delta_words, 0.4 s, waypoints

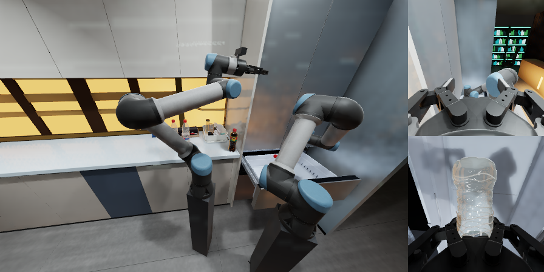R 754 706 851, -28 96 -2, 18 3 -98, 56. L 305 15 713, 98 16 9, 9 1 -100, 85. Camera 666, 0 49 87, 100 0 0

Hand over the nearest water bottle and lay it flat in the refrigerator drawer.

R right 38 down 102 near 28 cw 2 tipright 11 close 40 L right 0 tipaway 0 close 1
